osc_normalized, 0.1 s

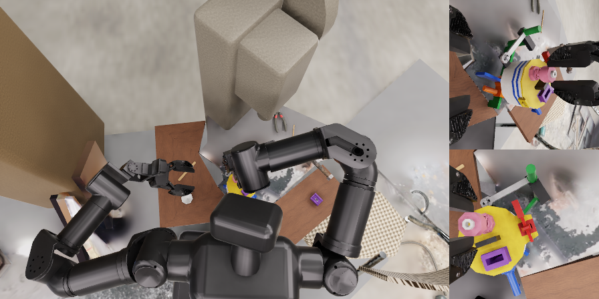R 293 19 218, 1 -1 -100, -91 -41 0, 31. L 278 181 182, 7 -82 -57, -100 -9 0, 54. Camera 20 58 1302, 32 1 -95, 6 -100 1

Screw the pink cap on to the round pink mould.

[0.016, -0.011, -0.010, 0.020, 0.012, 0.003, 1.00, 0.000, 0.000, 0.000, 0.000, 0.000, 0.000, -0.31]
